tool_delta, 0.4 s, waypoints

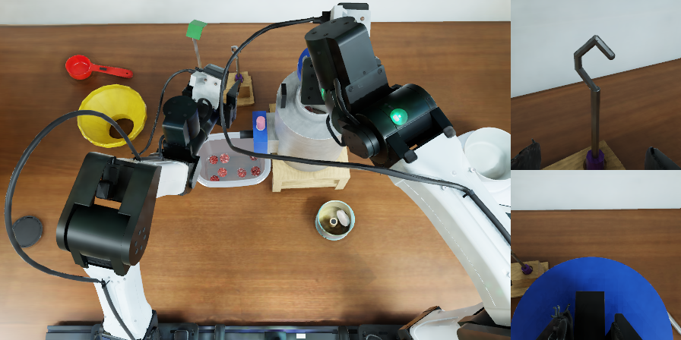R 105 551 377, -2 61 79, 100 3 1, 13. L -70 759 478, 38 19 90, 92 -1 -38, 55. Camera 898, -1 94 35, 100 1 0

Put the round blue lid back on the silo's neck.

R483500493502501498487 L505501500500501500500
